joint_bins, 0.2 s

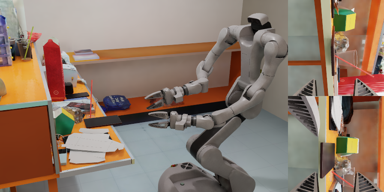R joints -62 -28 -65 -104 -56 -60 7, 426 -58 89, 98 5 -18, 18 1 98, 59. L joints 79 -11 -10 -68 -66 30 -21, 437 26 16, 89 -45 -1, 0 -1 100, 59. Base. Camera 1065 1664 806, -32 -88 -34, -94 34 0

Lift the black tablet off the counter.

128 128 128 128 128 128 128 127 128 128 128 128 128 128 128 127 135 132 125
